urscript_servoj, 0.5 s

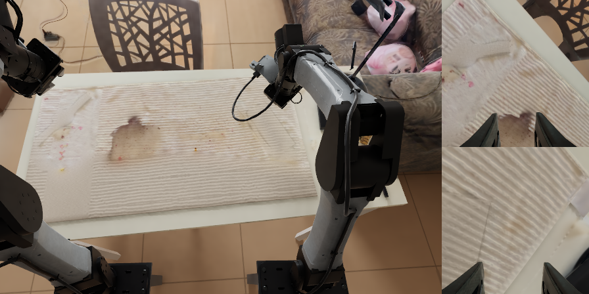R joints 5 119 94 -46 10 -42, 476 -216 86, 34 -14 -93, 65 -68 34, 44. L joints 17 102 98 -58 6 -34, 422 344 212, 47 4 -88, 69 -65 33, 29. Camera 3 -2 728, 43 -5 -90, -2 -100 5
servoj([0.0917, 2.0715, 1.6480, -0.8075, 0.1687, -0.7264]) # right
rq_move(141) # right
servoj([0.2960, 1.7849, 1.7057, -1.0113, 0.0973, -0.6018]) # left
rq_move(180) # left

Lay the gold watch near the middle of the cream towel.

servoj([-0.0027, 1.9415, 1.5220, -0.8657, 0.1626, -0.4917]) # right
rq_move(125) # right
servoj([0.2720, 1.5810, 1.6344, -1.1305, 0.0962, -0.2942]) # left
rq_move(176) # left
